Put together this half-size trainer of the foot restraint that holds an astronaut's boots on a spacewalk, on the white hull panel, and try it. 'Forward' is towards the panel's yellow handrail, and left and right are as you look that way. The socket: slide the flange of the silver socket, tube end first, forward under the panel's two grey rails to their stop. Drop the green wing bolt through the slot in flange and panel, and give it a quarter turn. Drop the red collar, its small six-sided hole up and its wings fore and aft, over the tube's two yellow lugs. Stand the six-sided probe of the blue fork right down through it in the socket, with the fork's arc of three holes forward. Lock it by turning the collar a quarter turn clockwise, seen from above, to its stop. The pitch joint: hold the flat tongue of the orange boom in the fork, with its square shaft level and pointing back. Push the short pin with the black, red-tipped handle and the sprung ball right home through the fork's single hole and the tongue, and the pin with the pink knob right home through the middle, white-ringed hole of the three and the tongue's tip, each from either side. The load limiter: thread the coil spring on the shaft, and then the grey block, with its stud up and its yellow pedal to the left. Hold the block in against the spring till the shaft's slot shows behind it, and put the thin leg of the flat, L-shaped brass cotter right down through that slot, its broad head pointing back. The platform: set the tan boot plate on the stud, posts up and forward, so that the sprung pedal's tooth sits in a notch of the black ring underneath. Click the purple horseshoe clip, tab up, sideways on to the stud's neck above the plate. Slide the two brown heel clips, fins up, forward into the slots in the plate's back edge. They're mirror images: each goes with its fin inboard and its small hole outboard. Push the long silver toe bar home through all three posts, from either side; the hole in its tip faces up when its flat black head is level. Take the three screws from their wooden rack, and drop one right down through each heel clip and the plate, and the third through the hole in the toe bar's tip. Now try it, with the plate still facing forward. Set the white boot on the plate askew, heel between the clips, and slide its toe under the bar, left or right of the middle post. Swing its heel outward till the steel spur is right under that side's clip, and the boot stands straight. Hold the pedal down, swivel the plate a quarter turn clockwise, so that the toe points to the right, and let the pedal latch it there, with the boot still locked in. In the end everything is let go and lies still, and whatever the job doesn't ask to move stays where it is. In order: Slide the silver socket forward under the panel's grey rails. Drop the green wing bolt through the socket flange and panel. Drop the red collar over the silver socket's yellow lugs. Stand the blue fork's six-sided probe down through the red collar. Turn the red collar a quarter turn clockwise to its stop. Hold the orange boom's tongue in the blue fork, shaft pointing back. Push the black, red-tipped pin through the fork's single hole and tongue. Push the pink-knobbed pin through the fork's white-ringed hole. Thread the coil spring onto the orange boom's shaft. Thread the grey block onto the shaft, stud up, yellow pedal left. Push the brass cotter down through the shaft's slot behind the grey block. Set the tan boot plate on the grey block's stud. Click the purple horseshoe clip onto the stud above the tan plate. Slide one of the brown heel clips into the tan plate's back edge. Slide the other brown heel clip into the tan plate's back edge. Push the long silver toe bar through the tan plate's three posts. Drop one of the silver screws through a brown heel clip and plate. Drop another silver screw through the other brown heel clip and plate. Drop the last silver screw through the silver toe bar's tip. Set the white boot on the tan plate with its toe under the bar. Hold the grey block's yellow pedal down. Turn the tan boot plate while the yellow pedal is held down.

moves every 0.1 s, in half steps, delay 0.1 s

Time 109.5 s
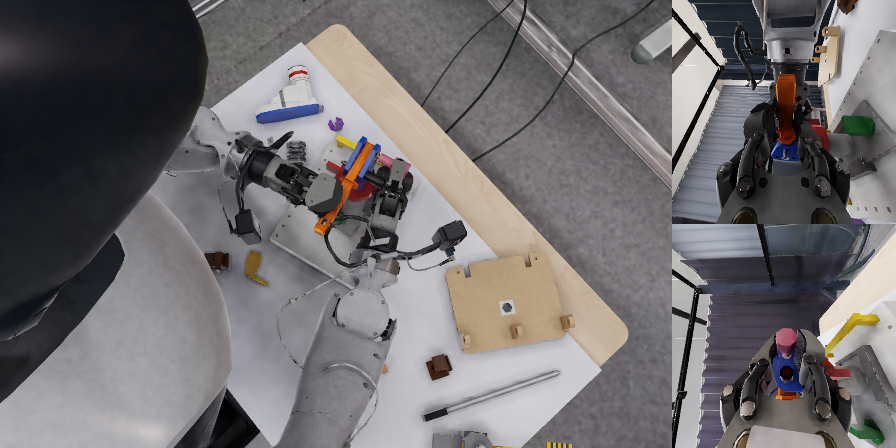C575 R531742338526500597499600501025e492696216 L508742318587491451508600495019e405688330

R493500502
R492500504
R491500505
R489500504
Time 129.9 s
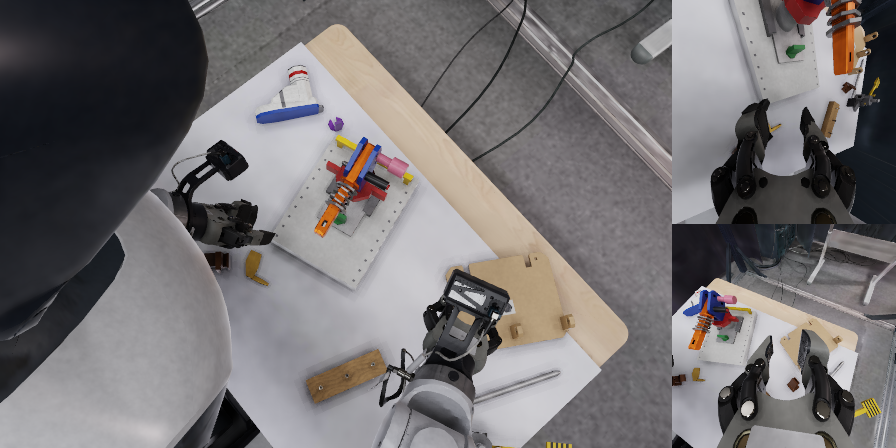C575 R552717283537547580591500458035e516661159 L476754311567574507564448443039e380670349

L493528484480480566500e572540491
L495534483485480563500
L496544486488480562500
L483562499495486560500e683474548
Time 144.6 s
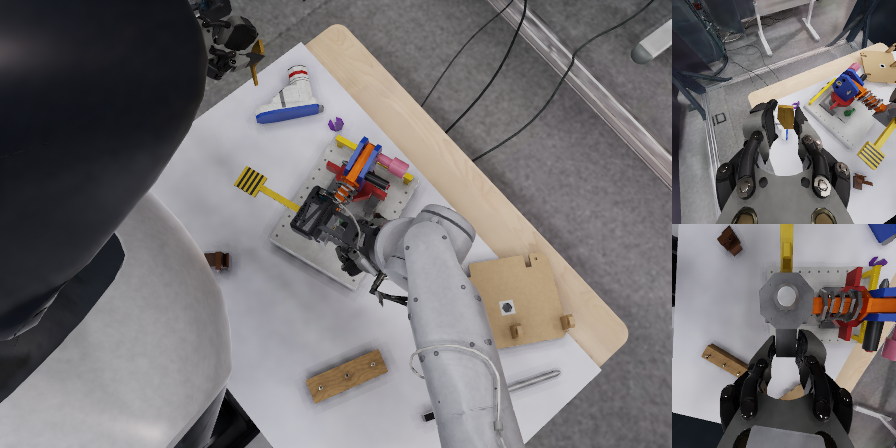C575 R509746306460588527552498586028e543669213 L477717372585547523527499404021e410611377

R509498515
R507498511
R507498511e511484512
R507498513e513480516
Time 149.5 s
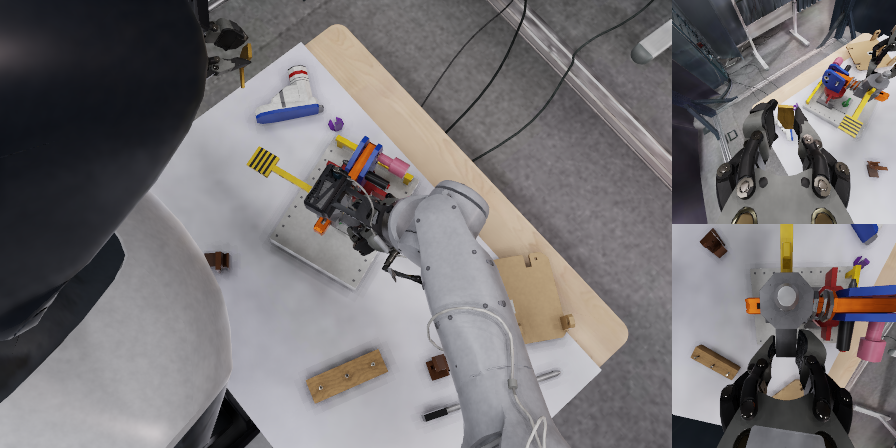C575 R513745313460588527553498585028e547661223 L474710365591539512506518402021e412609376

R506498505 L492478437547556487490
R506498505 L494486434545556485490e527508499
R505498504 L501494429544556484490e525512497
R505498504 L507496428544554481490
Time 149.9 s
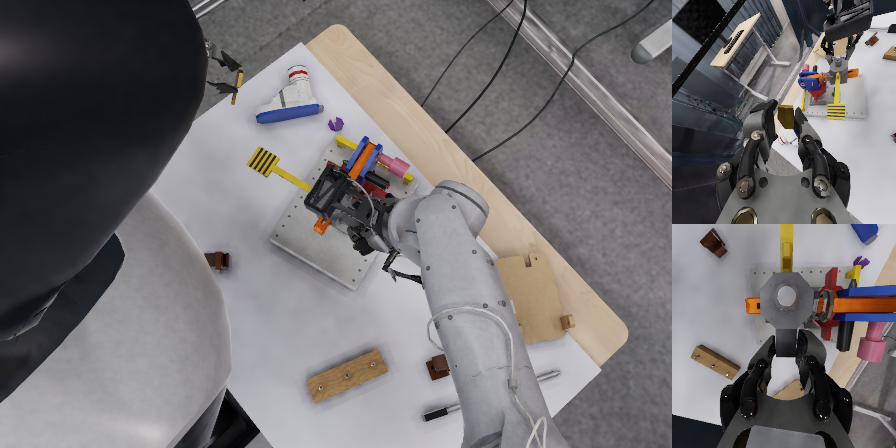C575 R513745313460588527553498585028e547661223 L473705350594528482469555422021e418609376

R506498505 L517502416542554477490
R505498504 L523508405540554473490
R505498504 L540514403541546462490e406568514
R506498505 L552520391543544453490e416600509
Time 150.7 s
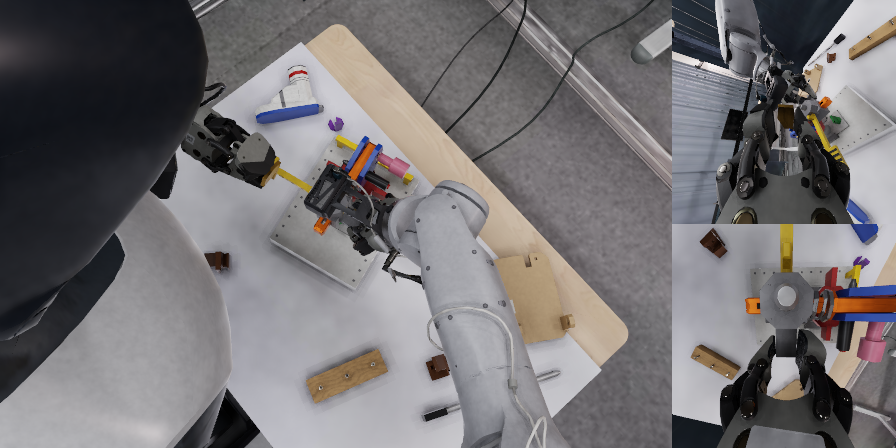C575 R513745313460588527553498585028e547661223 L484713317583512446470592474020e410632376

R506498505 L568570432514500470490e523630452
R506498505 L540564460504498488490
R506498505 L519544487
R505498504 L508522491e485532483
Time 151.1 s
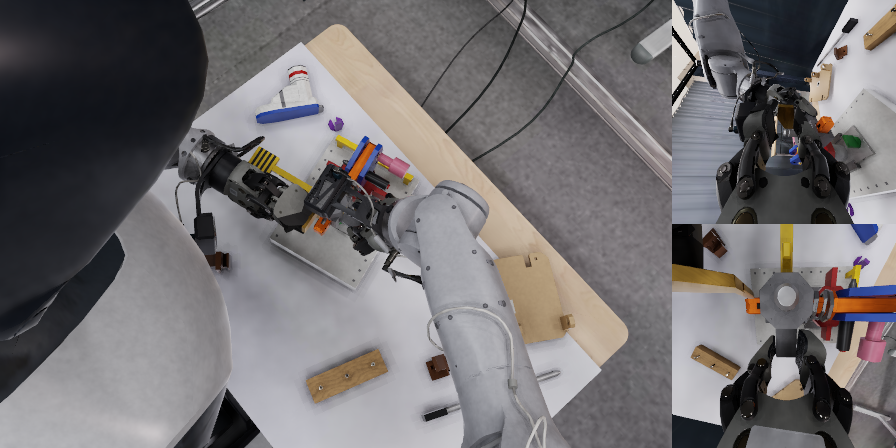C575 R513745313460588527553498585028e547661223 L496725306585504447486598485020e413654369

R505498504 L503508497e479518491
R505498504 L500504503
R505498504
R505498504
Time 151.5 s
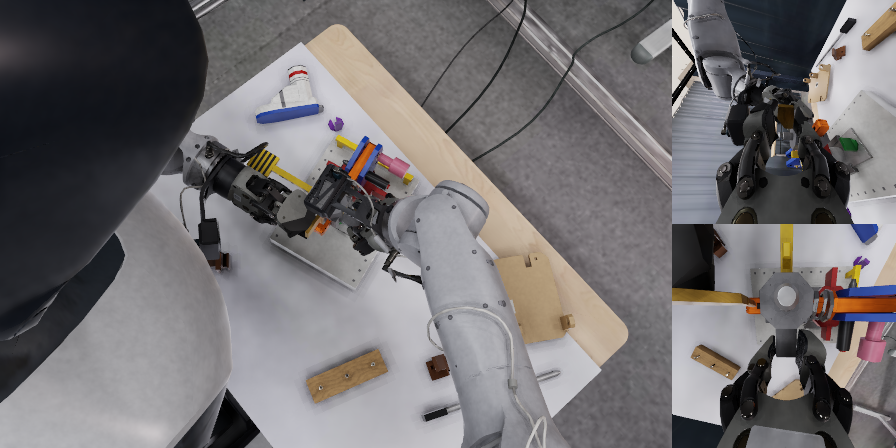C575 R513745313460588527553498585028e547661223 L497727305585503447487598485020e412657367

R506498505
R506498505
R506498505
R506498505
R506498505 L500502500501502498490
R506498505 L502504501504502498490
R506498505 L503506500505504497490
R505498504 L503506500505504497490e473516491
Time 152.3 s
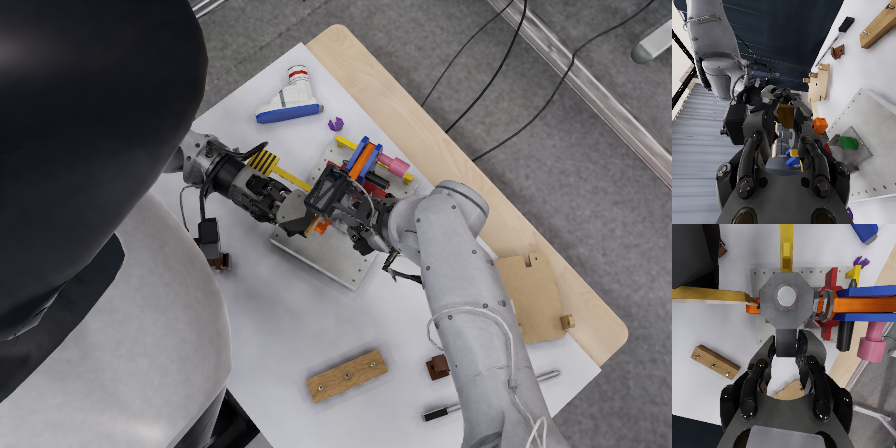C575 R513745313460588527553498585028e547661223 L497728306584503446487598487020e412658367

R505498504 Le471514492
R506498505 L501500506
R506498505 L500500503500500500487
R505498504
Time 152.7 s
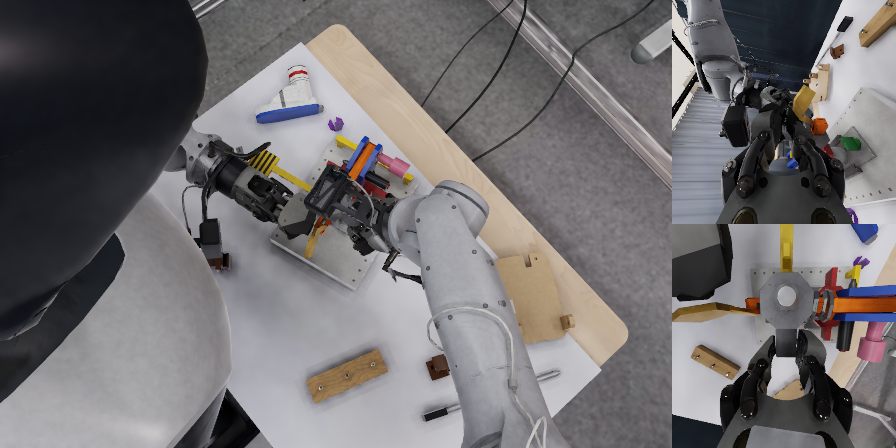C575 R513745313460588527553498585028e547661223 L497728305583503444489599489000e409660366

R506498505
R506498505 L500500500
R506498505
R506498505
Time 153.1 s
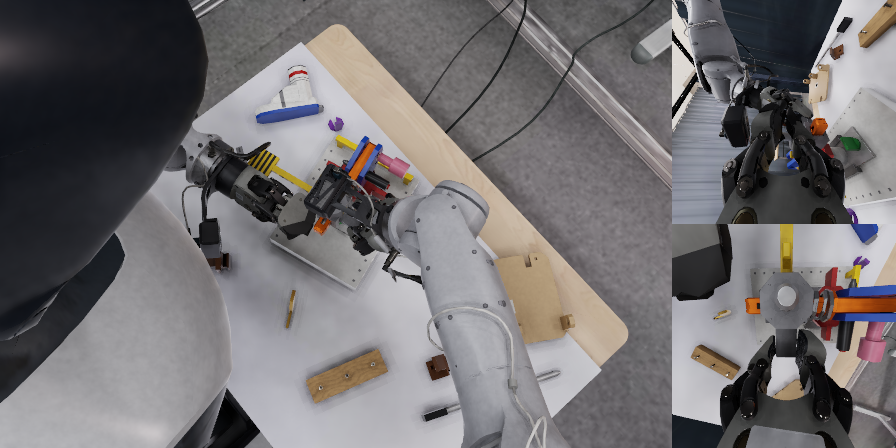C575 R513745313460588527553498585028e547661223 L497729306583503445489599489000e409660366

R506498505
R506498505
R506498505
R505498504
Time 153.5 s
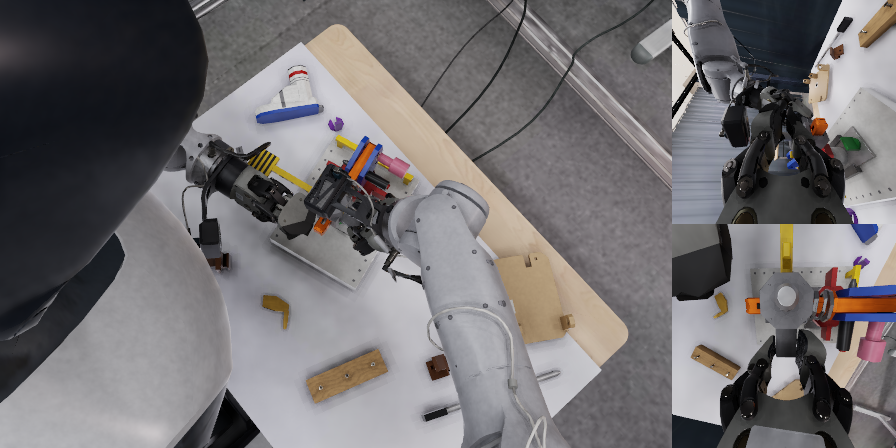C575 R513745313460588527553498585028e547661223 L497728306583503445489599489000e409660366

R504498501
R503498500
R500498497
R499500494
R498500493e509486502
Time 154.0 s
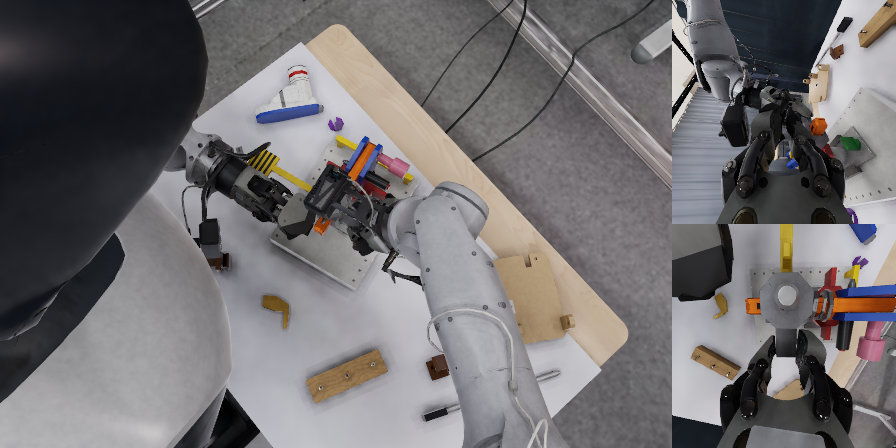C575 R513745313461588528553497584028e548661222 L497728306583503445489599489000e409660366

R496500492e509484502
R498500490
R496500492
R495500491
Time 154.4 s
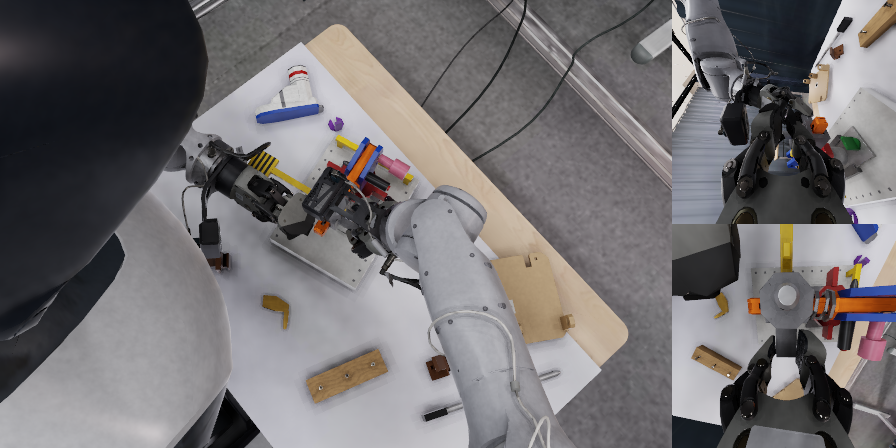C575 R513745312461588528554497584028e549659222 L497728306583503445489599489000e409660366

R494500488
R496502489497498500514
R496502492497498500512e503492503
R497502495500498500509
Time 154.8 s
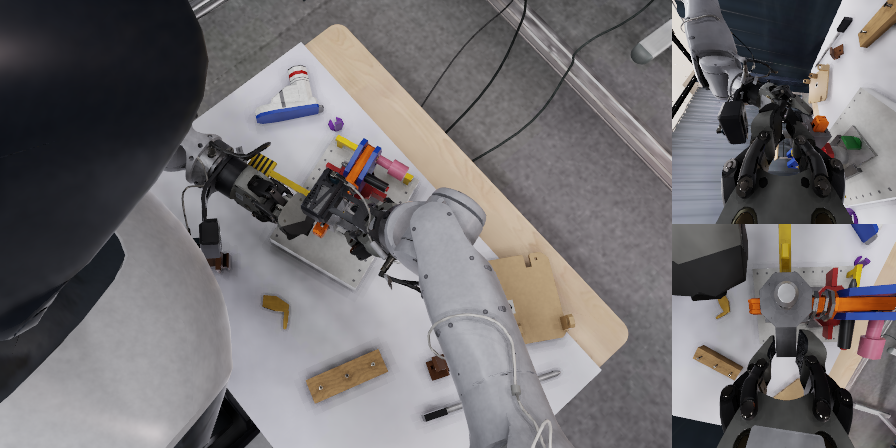C575 R512745311461588528554497584033e549659221 L497728306583503445489599489000e409660366

R495502496
R495502496
R495502496
R495502496
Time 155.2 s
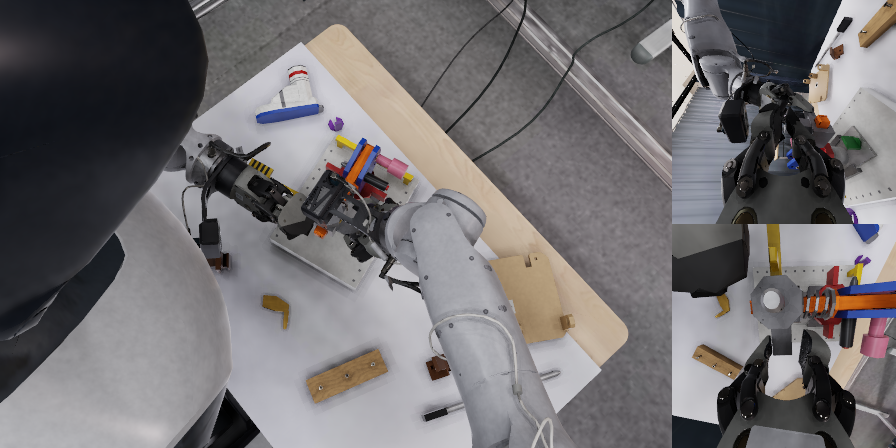C575 R513745311461588528553496584039e549658222 L497728306583503445489599489000e409660366

R495502496
R495502496
R495502496
R495502496
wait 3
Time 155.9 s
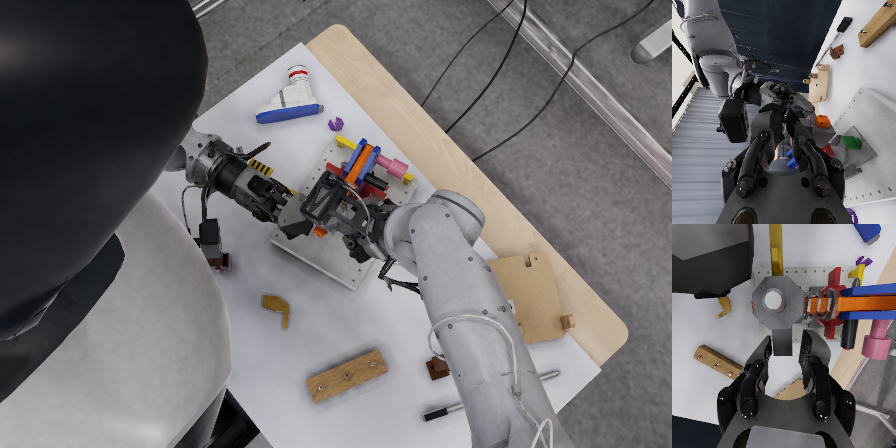C575 R512745311461588528553497585039e549658221 L497728306583503445489599489000e409659366

hold
R503494497 L495498503
R505488497 L489496507
R513470490498502499500 L483484517501506496500
R520456485500504497500 L477474525502510491500e461492504
R498468470500522490500 L489460542505524475500e474500500
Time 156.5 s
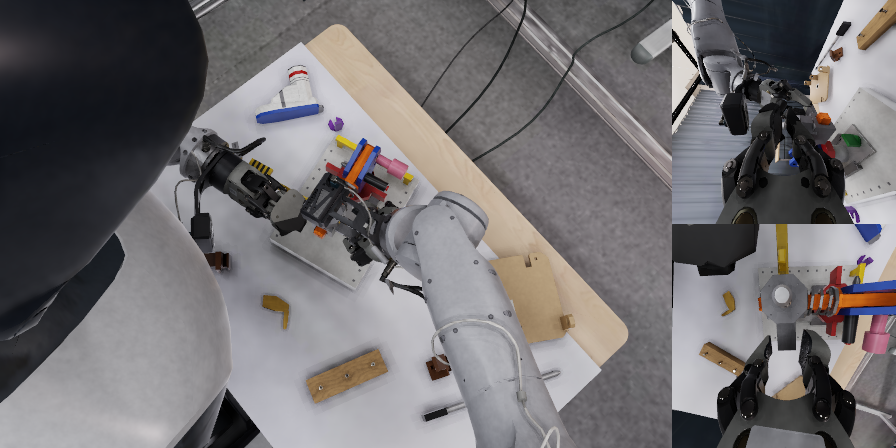C575 R513740309461588528554497584039e550657218 L493725308580501441491599490000e406659366

R474488456497540482500 L498452553507538462500
R431524429487554484487 L518452561511540458500
R413550420481566485487 L522448556508542455500
R401572415473568491484 L520458545506532464500
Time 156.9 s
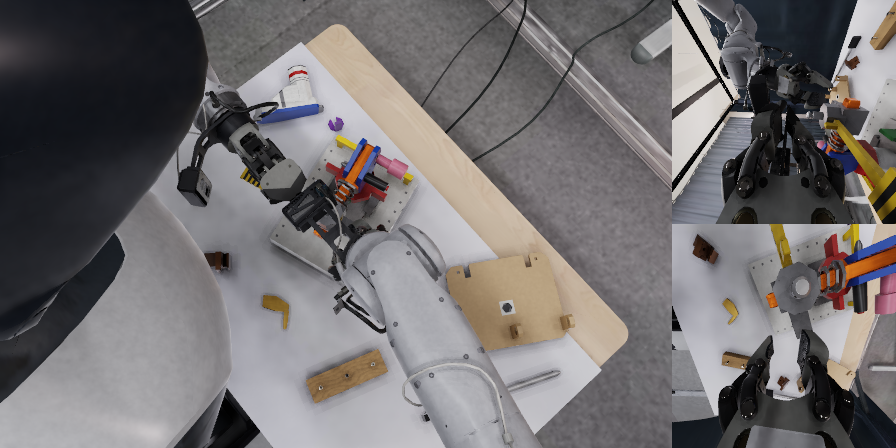C575 R509742300485593534580491560031e549660212 L492717315561488422511599494000e404662364

R398578423470568496490 L517470537504522473500e540536470
R407586430465564502494e426590531 L515488520502506488500
R411590435461560507500e419584530 L507498503
R438586455469548506500
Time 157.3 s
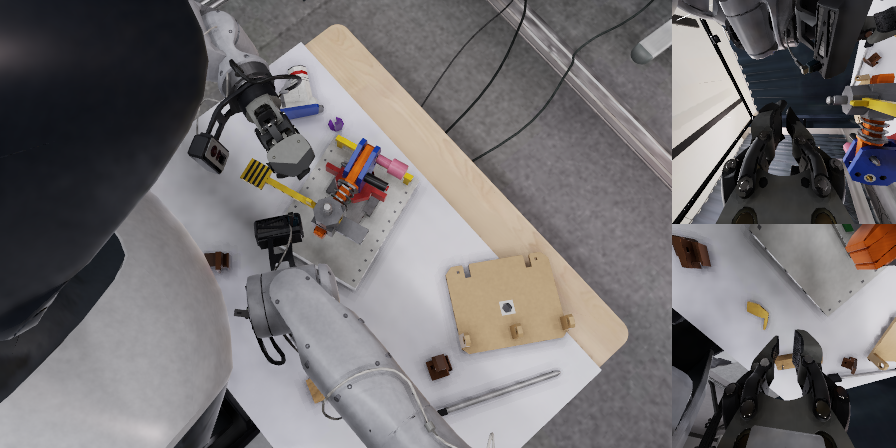C575 R492758284502599514599496514018e538675215 L495712321548483414525597494000e410668359

R455578474479532506500
R480552486489516504500 Le490514487
R491528495496504502500 Le489516486
R497510503
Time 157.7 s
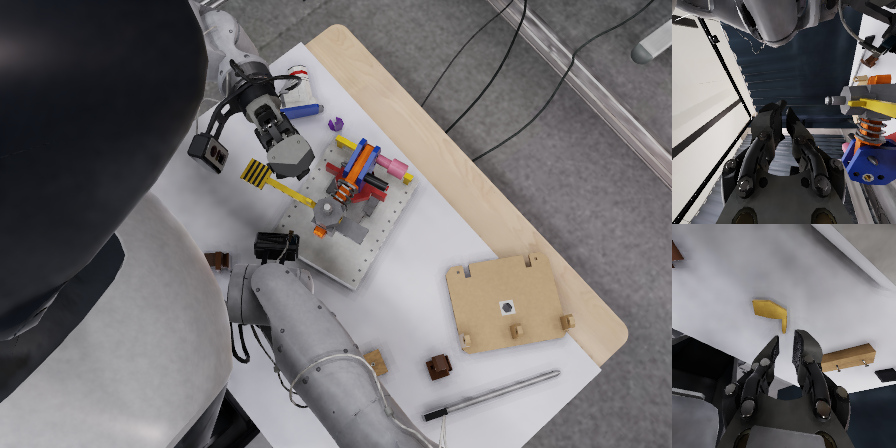C575 R485772279500600501600500495018e528683218 L495713321548483414524597494000e409669358

hold
R499498504
hold
hold
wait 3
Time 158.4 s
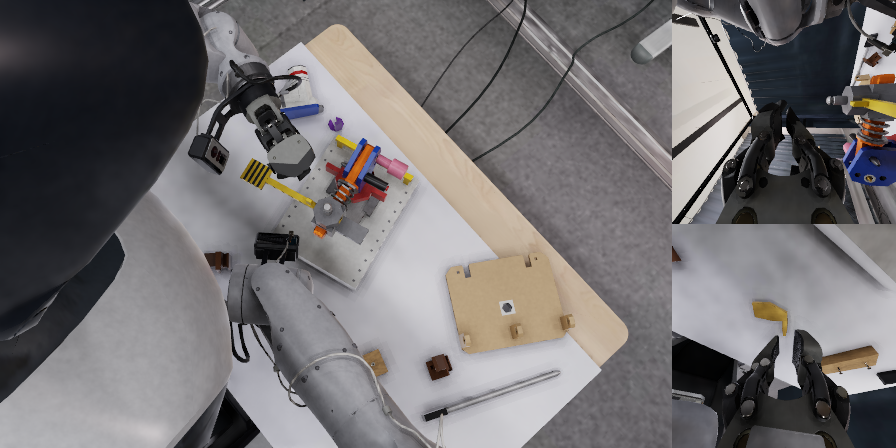C575 R485772279500600501600500495018e527684218 L495712321548482414525597494000e409670357

hold
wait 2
R500506500
R500510500
R498512499
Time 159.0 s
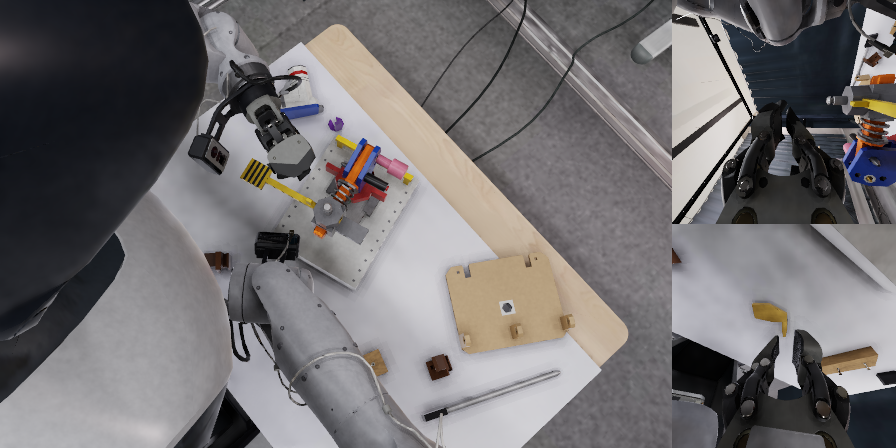C575 R485773279500600501600500495018e527684218 L495712321548482414525597494000e409670357

R497512500
R497512500
R497512500
R498514499
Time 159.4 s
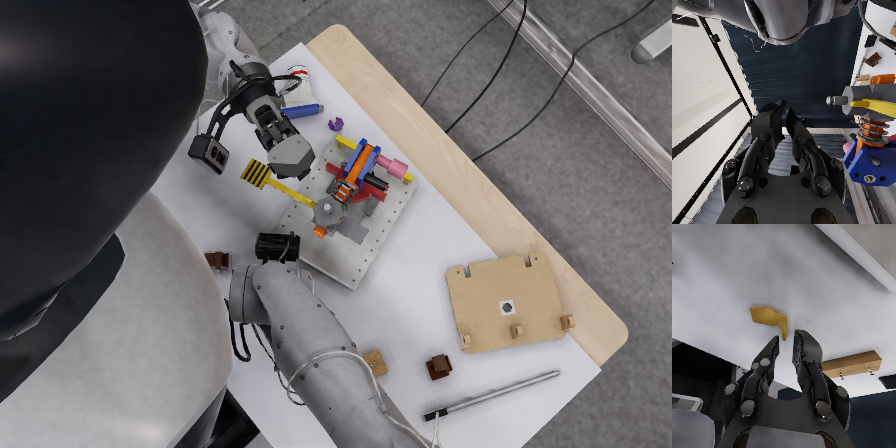C575 R485775279500600501600500495018e526684218 L495712321548482414525597494000e409670357

R497514500
R497512500500502500500
R497508500
R498506499
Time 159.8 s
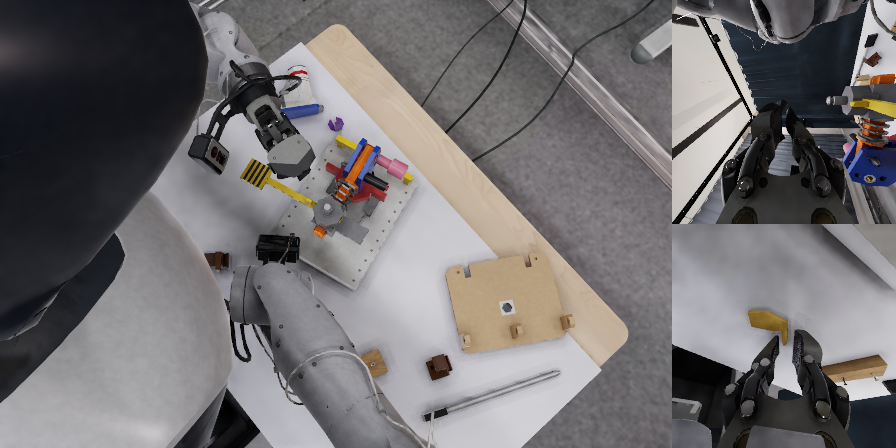C575 R485778279500600501600500494018e525685218 L495712321548482414525597494000e409670357

R500504500
R499504502
R499504502
R500500500
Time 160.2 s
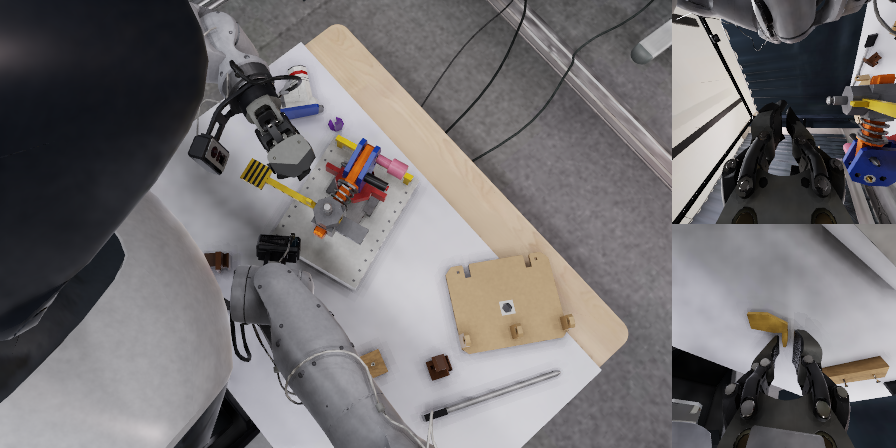C575 R485778279500600501600500494018e525685218 L495712321548482414525597494000e409670357

R500500500
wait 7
R500500500500500500483
R500500500500500500483
R500500500500500500493
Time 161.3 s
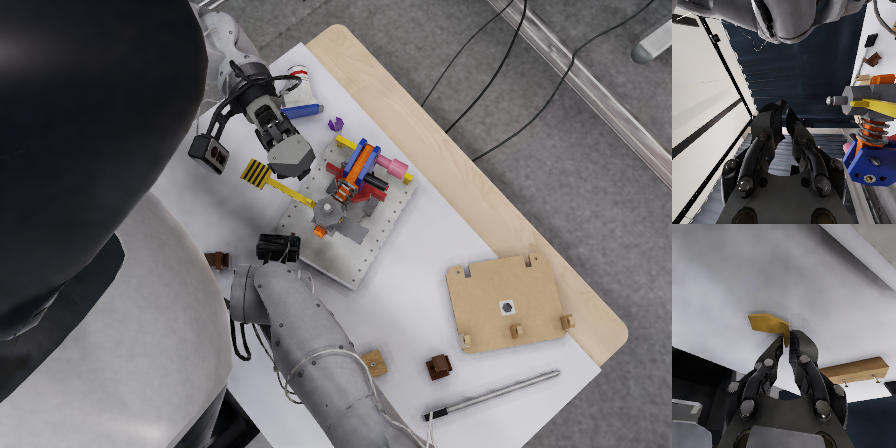C575 R485778280500600501600500494007e525685219 L495712321548482414525597494000e409670357

R500500500500500500495
R500500500500500500495
R500500500500500500495
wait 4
R500494500
R500490500
R503470503504498501495
R507454503507496501495
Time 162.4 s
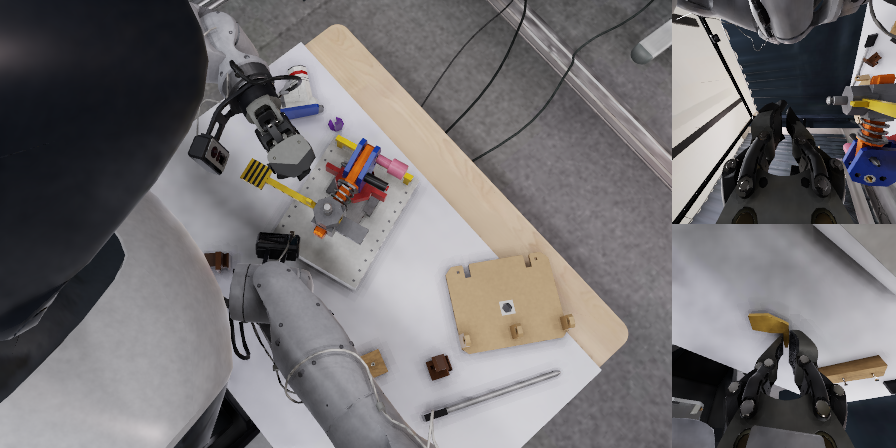C575 R485776280500600502600500494007e526685218 L495712321548482414525597494000e409670357

R521432515527486501495
R534420525543478501495 Le493510489
R548412526554474503495 Le492512488
R554408531560470505495
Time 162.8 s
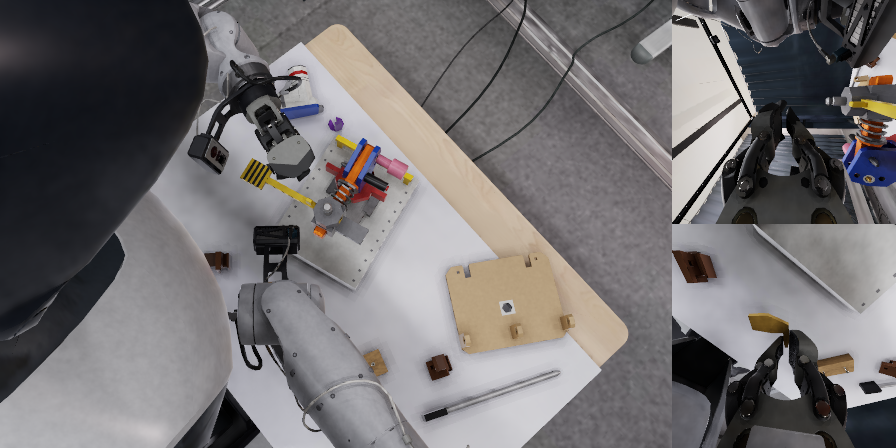C575 R488762285496597525600502507007e533678208 L495713320548483414524597494000e408671357

R561406529562470503495e530432383 L505498491498498499514
R564406529563472502495e517430393 L509496482500500500511
R561408526562474503495 L520492460500500500520
R563410528560472502495 L531488443500500500512
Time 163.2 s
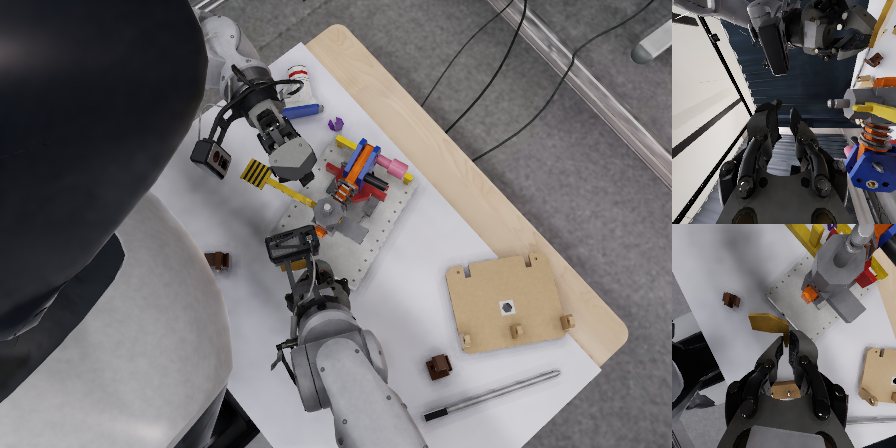C575 R498739295479570569594496533007e540665187 L497712317549483414524597494015e408672355

R566410530561472501495 L529484439498502499519
R567412531561472501495 L524486448498502499513
R561420529556474501495 L515492469500500500512
R559426529553478502495 L507496482500500500506e497514485
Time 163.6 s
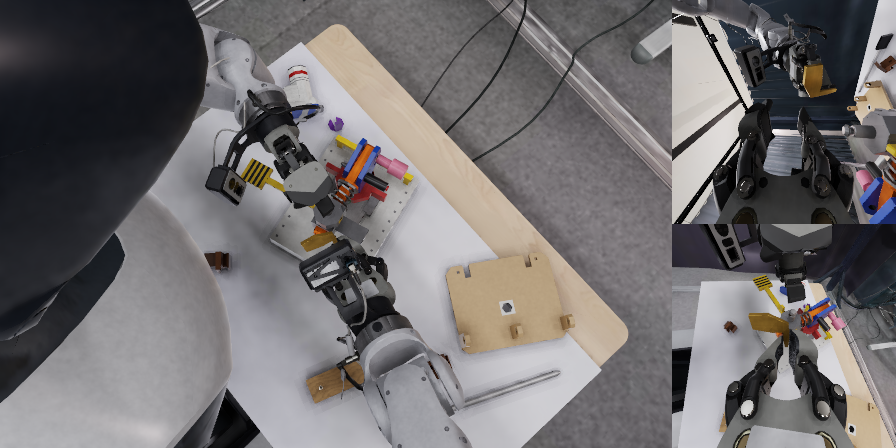C575 R507722301462537585586482547007e542657181 L502710307548482414525597494033e409673354

R541450523536484501495e499516514 L502500491e494516482
R523472516518492499495e497516510 L504498498
R507486508510498500495 L502498501
hold
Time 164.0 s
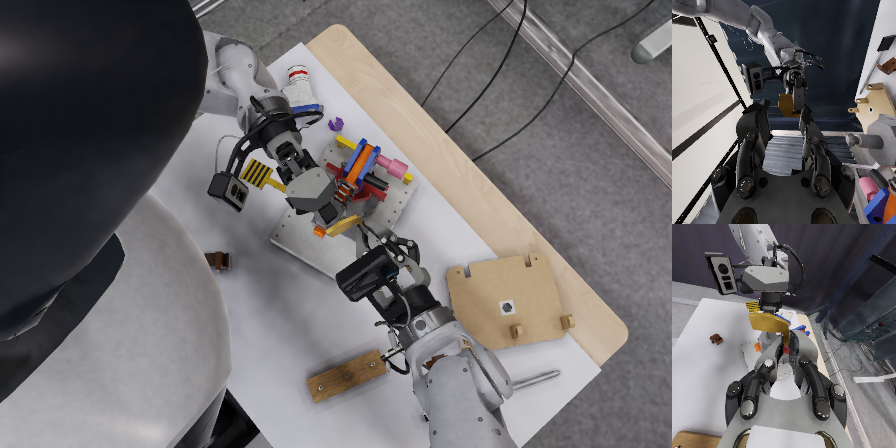C575 R514712305453517587581471550007e542659183 L503709306548482414525597494037e408675352

hold
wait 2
L503498493497502503500
L507496485498502506500
L517492470494504511500
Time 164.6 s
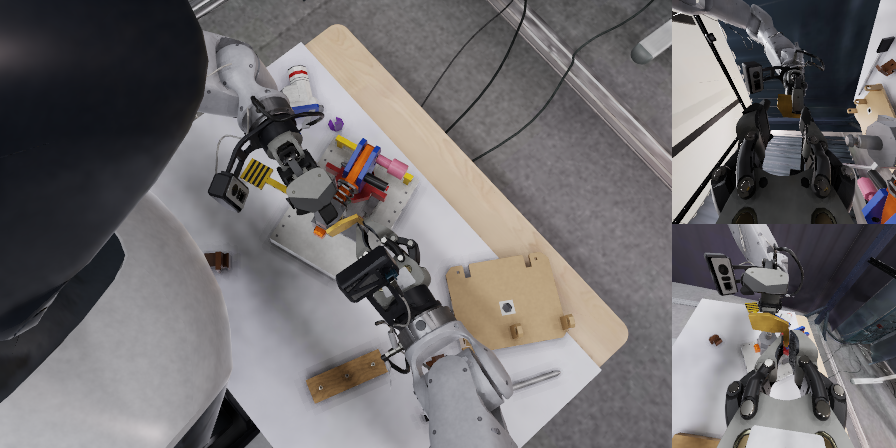C575 R514712305453517587581470550007e542659183 L503709305548483414523597493037e408675352

L521488458491506514500
L519486464494506511500
L513490474497504507500
L507496488497502503462e501506493
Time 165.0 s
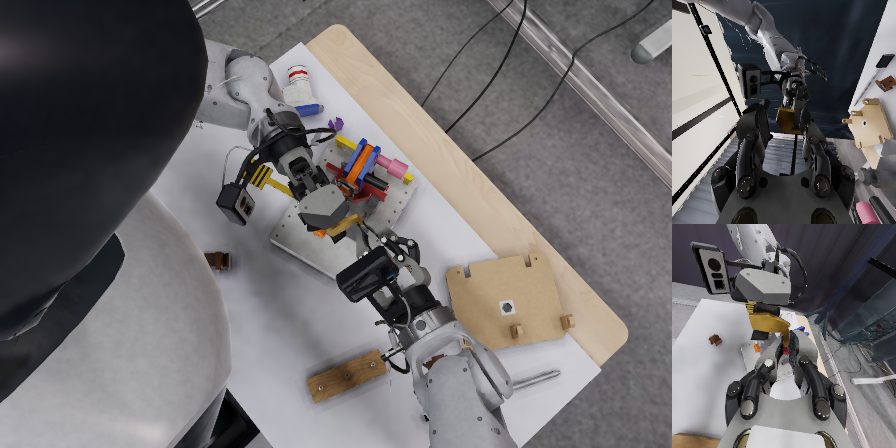C575 R514712305453516587581470550007e542659183 L507708299547483413514598488037e410676352

L502498494500500500462
L501500498500498500475
L500500500500500500475
L500500500500500500475
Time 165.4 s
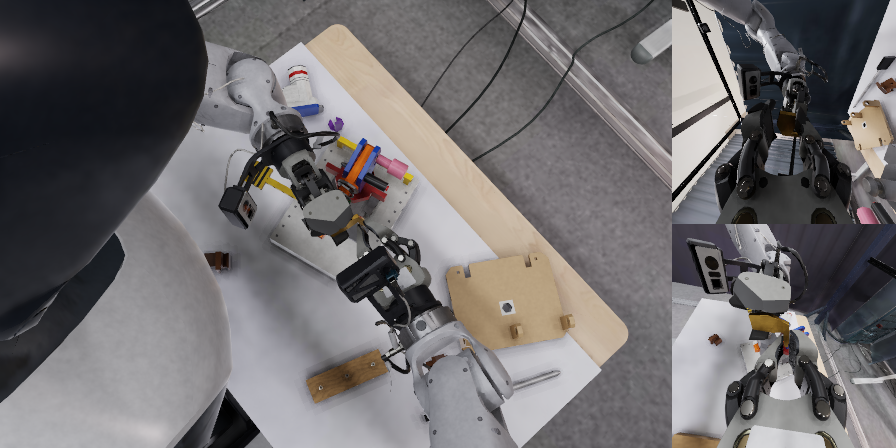C575 R514712305453517587581470550007e542659183 L507707297547483413513598488025e410676351

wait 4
R500500500500498500514
R500500500500500500510
R500500500500500500507
hold
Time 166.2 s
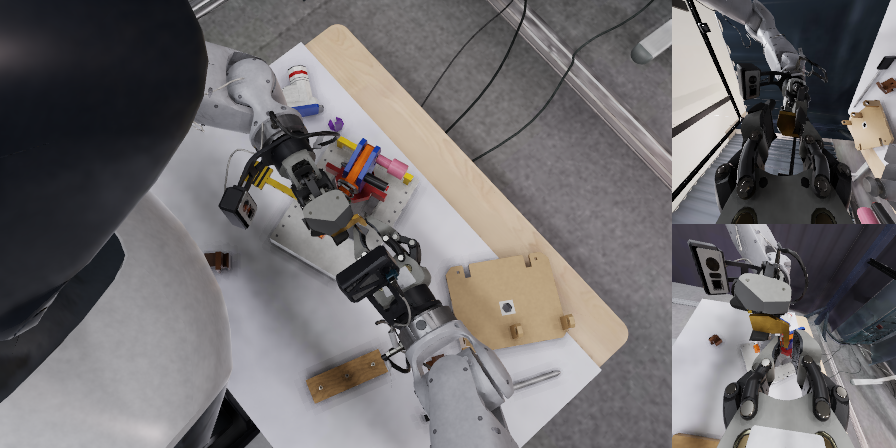C575 R514712305453516587581470550016e542659183 L507707298547483414513598488025e410676351

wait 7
R505500494 L497502503
R507498488 L495504506
R517496473 L480516512498488509490
R521492461498498499500 L469530516497476516490
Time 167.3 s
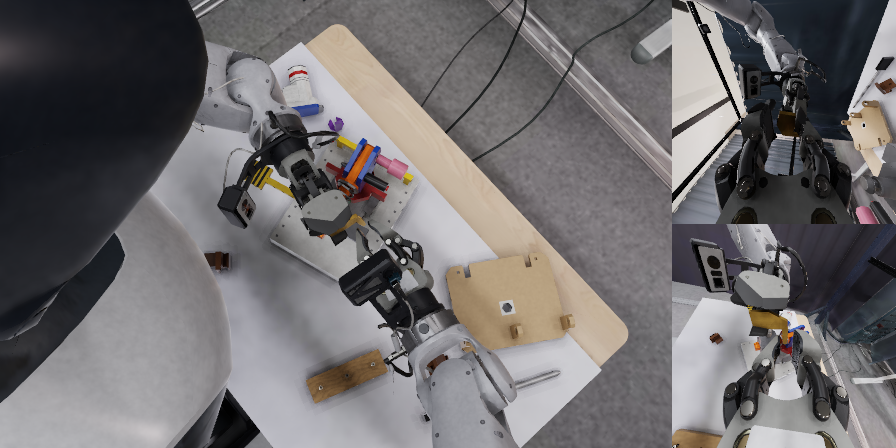C575 R515712303453516586581471550016e542658182 L507708298549483414512598488025e408676351

R518514471480492489500 L448552510497462526490
R512532489468488479500 L438562504494452533490
R503546515454480468512 L431562496494454533490
R495562529441476462512 L438556494493456531490
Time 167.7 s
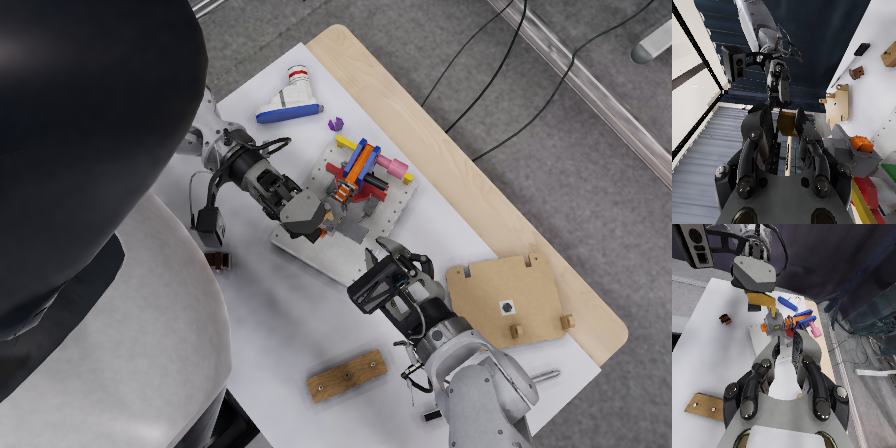C575 R518721298449544574572475564020e544655185 L496720301577495436495599486025e388673350

R488556544442472461518 L458534494495472522490
R483558546442470463512e523534634 L473520496497486513490
R482556545454476471511e514530632 L492506501499492504490
R478550544465482477506 L497502500
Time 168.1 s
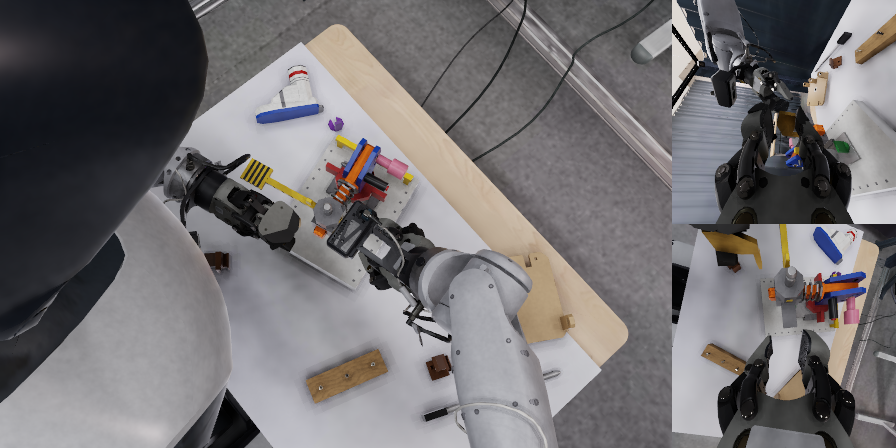C575 R517733303455579542556489582038e548658201 L491725300585503448486598483025e379671348

R481536526480488486500
R485518519495494496500
R495510503
R496504499e505490507
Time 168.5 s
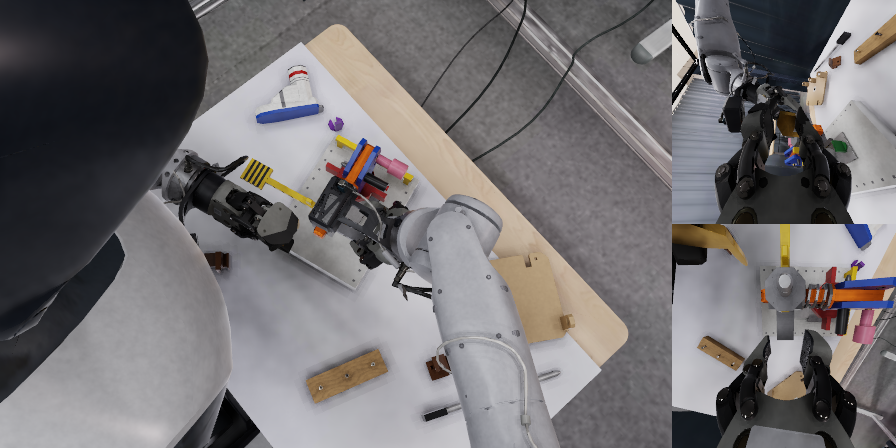C575 R515739308459587528550495586042e549661215 L490725300586503448486597482025e378671348

Re506490505
hold
hold
hold
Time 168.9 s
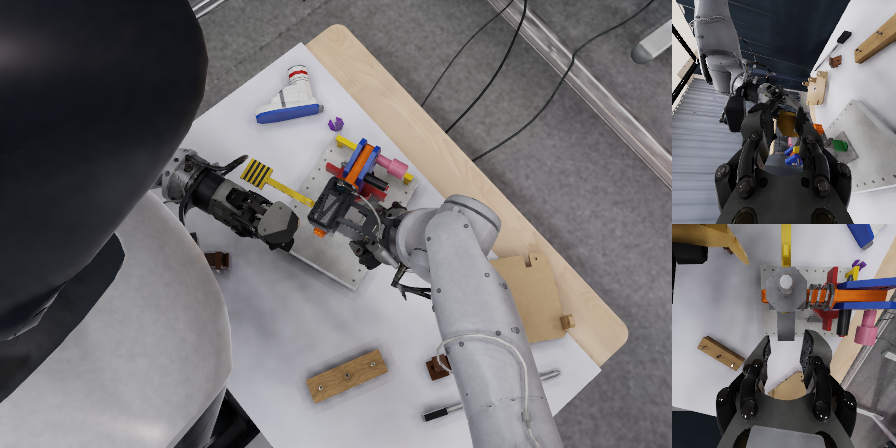C575 R514740308459587528550496586042e549660216 L490725300586503449486598483025e378671348

hold
R495506503
R493510505
R487524507
R481534511
R481530508e498500524
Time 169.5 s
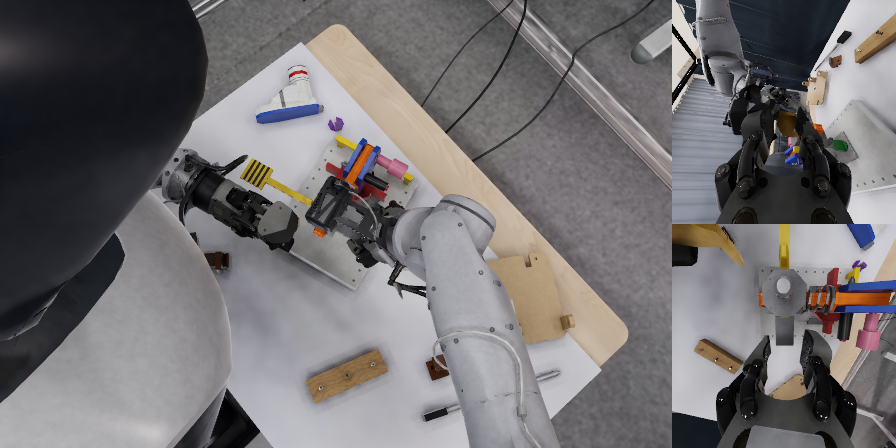C575 R513743309459587529550495586042e548661217 L490725300586503449486598483025e378671348

R488520506e502492520
R499510502500500497460
R500504503500500497460
R498500499500498500472
